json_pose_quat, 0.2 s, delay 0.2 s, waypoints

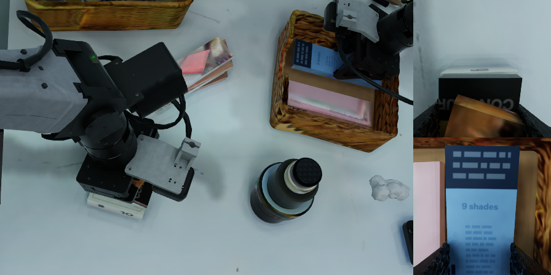R 297 -237 51, 8 33 -94, 97 -25 -1, 47. L 102 115 50, -13 -33 -94, -91 40 -2, 52. Camera -123 198 733, 37 -25 -89, -10 -97 23
{"right": {"position": [0.297, -0.237, 0.051], "rotation": [0.107, -0.780, -0.602, -0.132], "gripper": 0.047}, "left": {"position": [0.102, 0.115, 0.050], "rotation": [0.145, 0.536, -0.825, 0.105], "gripper": 0.052}}

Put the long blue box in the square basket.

{"right": {"position": [0.299, -0.235, 0.031], "rotation": [0.103, -0.784, -0.598, -0.133], "gripper": 0.043}, "left": {"position": [0.102, 0.115, 0.040], "rotation": [0.145, 0.539, -0.824, 0.092], "gripper": 0.048}}
